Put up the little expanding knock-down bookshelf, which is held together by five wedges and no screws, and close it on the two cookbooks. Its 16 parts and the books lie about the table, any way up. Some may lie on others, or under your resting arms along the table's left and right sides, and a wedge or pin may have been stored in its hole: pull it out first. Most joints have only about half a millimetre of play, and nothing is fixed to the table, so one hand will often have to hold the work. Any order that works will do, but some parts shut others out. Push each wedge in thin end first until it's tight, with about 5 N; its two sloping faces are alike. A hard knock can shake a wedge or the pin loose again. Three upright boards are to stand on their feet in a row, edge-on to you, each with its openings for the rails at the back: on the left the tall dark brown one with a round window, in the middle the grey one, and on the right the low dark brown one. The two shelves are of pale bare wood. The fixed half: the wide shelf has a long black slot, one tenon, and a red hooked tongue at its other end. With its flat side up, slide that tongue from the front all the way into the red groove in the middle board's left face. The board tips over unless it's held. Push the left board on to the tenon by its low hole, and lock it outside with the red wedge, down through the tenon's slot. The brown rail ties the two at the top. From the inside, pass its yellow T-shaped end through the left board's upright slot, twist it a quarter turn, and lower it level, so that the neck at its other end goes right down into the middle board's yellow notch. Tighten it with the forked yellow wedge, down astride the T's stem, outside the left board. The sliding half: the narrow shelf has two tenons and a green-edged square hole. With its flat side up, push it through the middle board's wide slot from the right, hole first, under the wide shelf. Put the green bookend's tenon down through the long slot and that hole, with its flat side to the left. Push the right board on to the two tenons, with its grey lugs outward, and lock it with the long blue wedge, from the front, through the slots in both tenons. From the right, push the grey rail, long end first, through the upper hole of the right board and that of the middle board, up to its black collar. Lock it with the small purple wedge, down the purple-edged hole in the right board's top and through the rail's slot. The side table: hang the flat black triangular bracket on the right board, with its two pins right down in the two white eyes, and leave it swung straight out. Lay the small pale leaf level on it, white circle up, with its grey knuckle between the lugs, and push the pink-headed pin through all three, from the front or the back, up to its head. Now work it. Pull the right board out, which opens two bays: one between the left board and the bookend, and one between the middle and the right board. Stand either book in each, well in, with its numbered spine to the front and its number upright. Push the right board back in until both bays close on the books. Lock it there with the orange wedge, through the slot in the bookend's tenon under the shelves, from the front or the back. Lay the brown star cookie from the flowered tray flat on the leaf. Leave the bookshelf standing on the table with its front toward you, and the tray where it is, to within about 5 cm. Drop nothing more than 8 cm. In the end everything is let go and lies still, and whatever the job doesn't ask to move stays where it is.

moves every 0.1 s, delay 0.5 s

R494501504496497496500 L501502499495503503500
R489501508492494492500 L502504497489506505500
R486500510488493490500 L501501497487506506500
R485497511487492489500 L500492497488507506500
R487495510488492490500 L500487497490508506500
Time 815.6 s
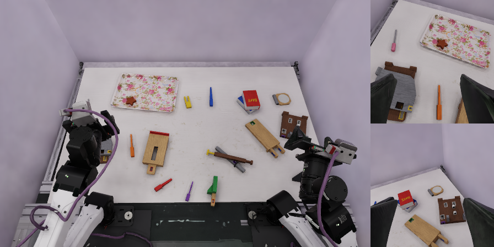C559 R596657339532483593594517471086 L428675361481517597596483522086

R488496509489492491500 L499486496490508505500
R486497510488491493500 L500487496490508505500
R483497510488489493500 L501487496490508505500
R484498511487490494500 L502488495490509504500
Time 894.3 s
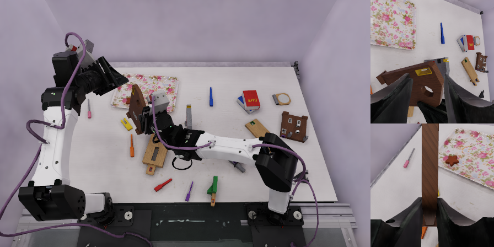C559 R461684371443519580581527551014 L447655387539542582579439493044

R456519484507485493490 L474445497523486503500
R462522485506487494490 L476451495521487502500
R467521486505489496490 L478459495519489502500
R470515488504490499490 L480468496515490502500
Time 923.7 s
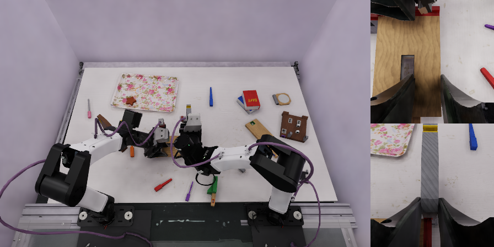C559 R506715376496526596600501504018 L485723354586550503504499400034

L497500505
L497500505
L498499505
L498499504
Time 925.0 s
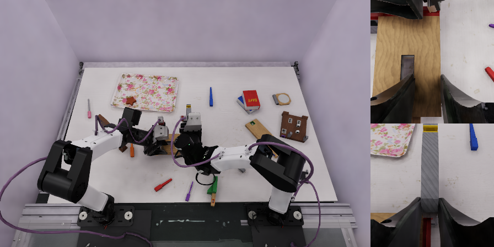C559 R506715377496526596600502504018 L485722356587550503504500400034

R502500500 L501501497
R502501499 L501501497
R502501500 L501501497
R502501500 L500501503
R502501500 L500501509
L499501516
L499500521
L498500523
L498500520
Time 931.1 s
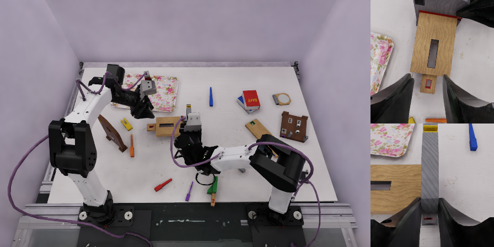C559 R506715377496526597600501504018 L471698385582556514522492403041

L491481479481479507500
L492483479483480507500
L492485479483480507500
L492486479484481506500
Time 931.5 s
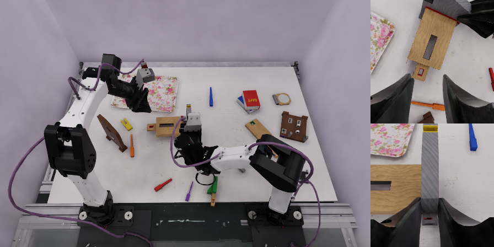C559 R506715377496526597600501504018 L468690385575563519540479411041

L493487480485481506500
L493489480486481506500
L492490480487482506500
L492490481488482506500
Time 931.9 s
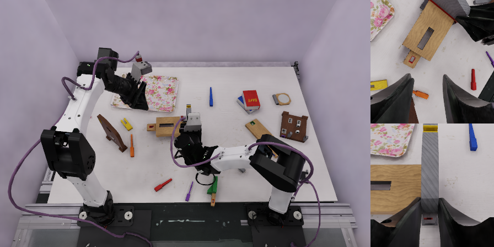C559 R506715377496526597600501504018 L465684382568569524557470424041

L493490482489483506500
L492491482489482506500
L492492482489482506500
L491493482490482506500
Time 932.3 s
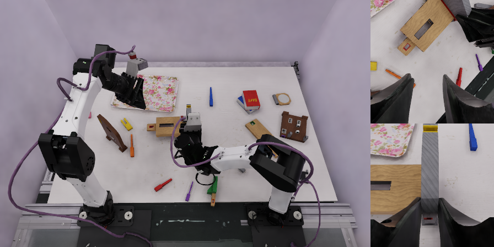C559 R506715377496526597600501504018 L462681380561575526571464439041

L491493482490482506500
L490494482491482506500
L490494483491482507500
L489494483491482507500
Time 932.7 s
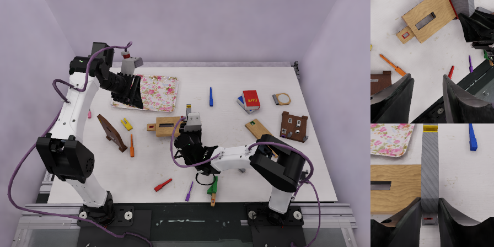C559 R506715377496526596600501504018 L460678377553580529582461457041

L489495484491482507500
L488496484492482507500
L488497484492481508500
L487497484493481508500
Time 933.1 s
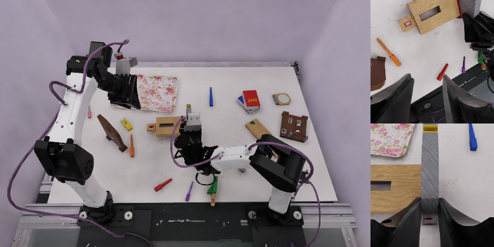C559 R506715377496526596600501504018 L457677375546584530588461474041

L487497484493481508500
L486498485493481508500
L486499485494481509500
L485500486494481509500
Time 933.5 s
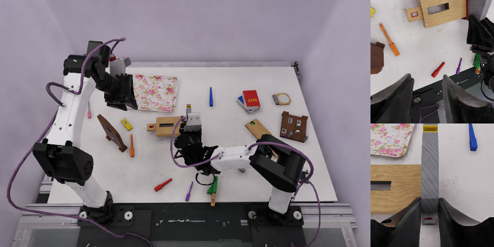C559 R506715377496526596600501504018 L454676373538587531592463490041

L485501486494481509500
L484503487494481509500
L484504487494481510500
L483506488495481510500
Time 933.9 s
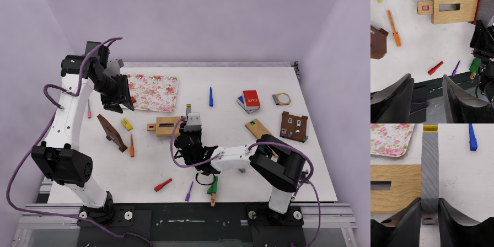C559 R506715377496526596600501504018 L451675371528591531594468510041

L483508487495481510500
L482510488495481510500
L481514488494480511500
L480519490493478511500
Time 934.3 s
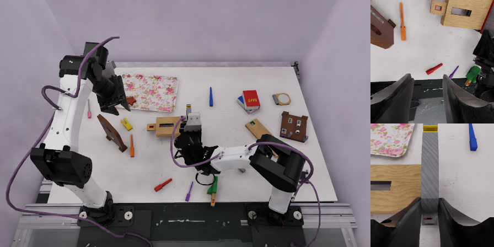C559 R506715377496526596600501504018 L447676370519593531593473525041

L479522491493476512500
L478526491494477512500
L479527492495479512500
L483523494496483510500
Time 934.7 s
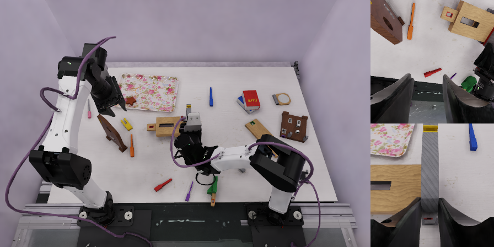C559 R506715377496526596600501504018 L443676369507595532588479543041

L486519495497486509500
L488517495498489508500
L489517494497491508500
L490516492497493507500
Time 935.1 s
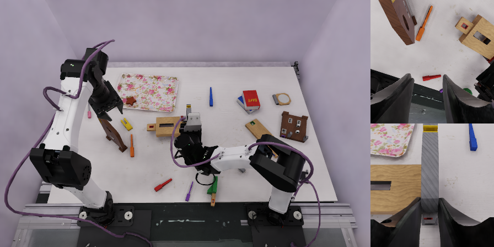C559 R506715377496526597600501504018 L438683368495597525578488561041

L491513493498494507500
L492513492497494507500
L492513492497494507500
L492512492497495507500
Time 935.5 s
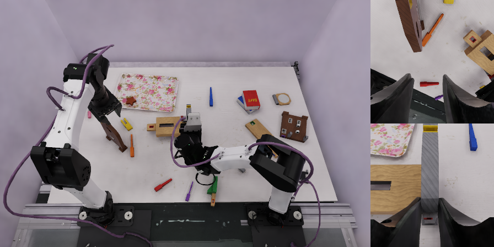C559 R506715377496526597600501504018 L436687368490597522572492569041

L493510492497497507500
L494508492497498506500
L495506492498499506500
L495506491498499506500
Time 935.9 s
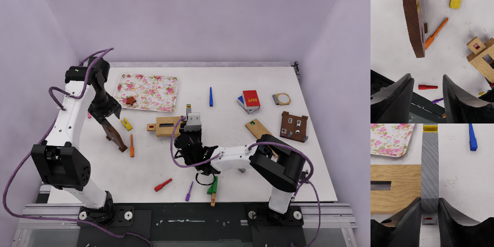C559 R506715377496526597600501504018 L434690368487597520568494573041

L495506491497499506500
L495505491497499506500
L496503492498500505500
L498502493498500504500
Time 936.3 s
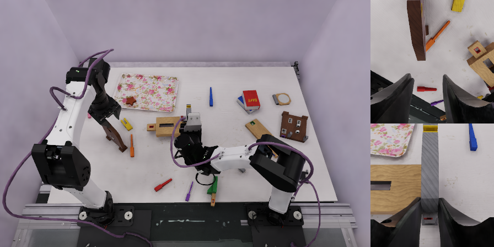C559 R506715377496526597600501504018 L434691368486597520566494575041

L500501494
L501500496
L502501497
L501501498
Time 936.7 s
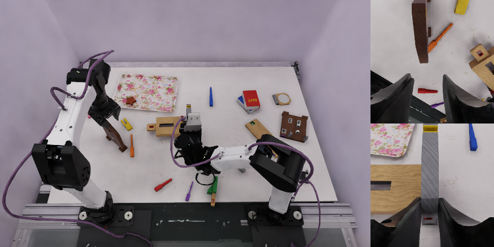C559 R506715377496526597600501504018 L432693367483597519565497576041

hold
hold
hold
hold
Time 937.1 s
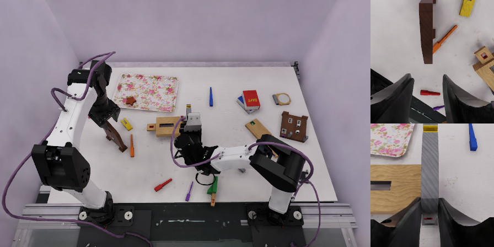C559 R506715377496526597600501504018 L432693366480596518564499576041

hold
L500511508502501499490
L498522515505501499490
L497532516505501499493
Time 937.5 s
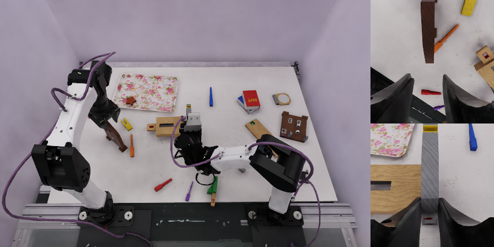C559 R506715377496526597600501504018 L432693366480596517564500576041

L496534519507501499500
L495530519507501499500
L494526519507501499500
L494519518507502499500
L495516515505502499500
L495514511504502499500
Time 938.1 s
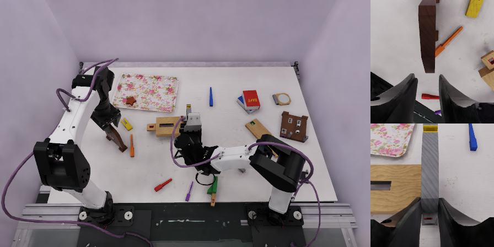C559 R506715377496526597600501504018 L432701366480597515564502576031

L495513509502501499500
L495513507
L496508507
L497509507
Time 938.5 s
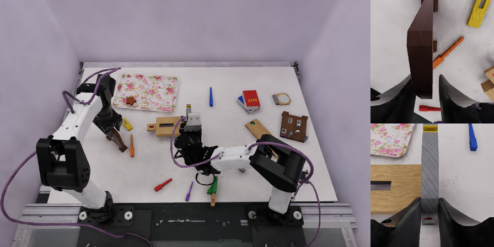C559 R506715377496526597600501504018 L431710367479596517564500577031

L497510506
L496512505500502499500
L496512505
L496509506
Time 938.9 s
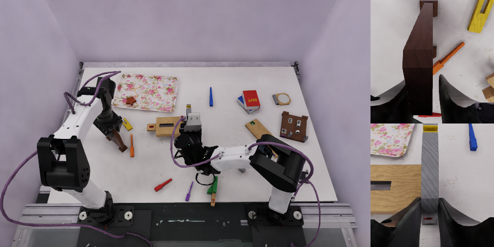C559 R506715377496526597600501504018 L430713368479596518564500577031

L497507506
L497506506
L498505506
L498505505
